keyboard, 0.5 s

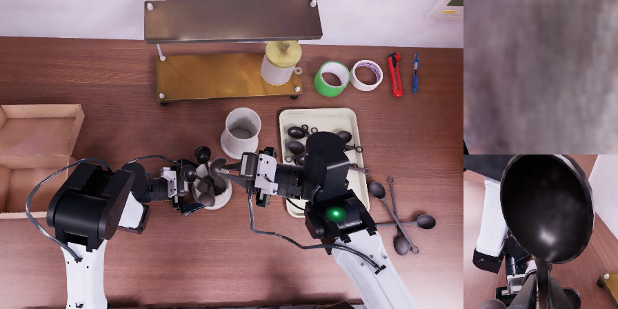R 17 583 146, -95 23 19, 15 -20 97, 10. L -15 813 163, 100 5 9, 9 0 -100, 84. Camera 864, 5 96 29, 100 -5 0

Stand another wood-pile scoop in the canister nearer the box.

R> f63 s4 i6 q1 j1 x10 L> x14
